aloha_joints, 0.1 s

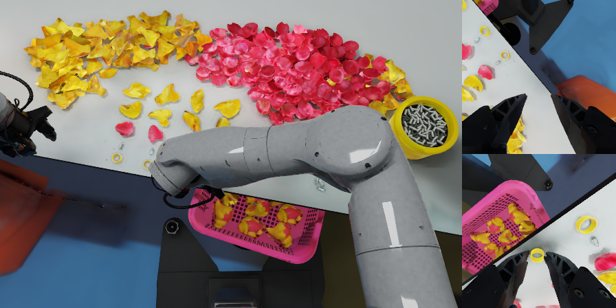R joints -7 -92 -28 -84 10 47 60, 347 62 18, 15 -16 -98, 76 65 2, 31. L joints -1 -13 12 -84 10 -42 -74, 389 457 132, 0 0 -100, -64 76 1, 43. Camera 129 1 853, 32 1 -95, 1 -100 -1
[-0.016, -0.229, 0.207, -1.466, 0.177, -0.736, -1.294, 0.55, -0.123, -1.611, -0.485, -1.464, 0.166, 0.821, 1.041, 0.40]

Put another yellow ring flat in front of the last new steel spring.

[-0.016, -0.229, 0.207, -1.466, 0.177, -0.736, -1.294, 0.55, -0.124, -1.614, -0.486, -1.458, 0.167, 0.820, 1.042, 0.48]
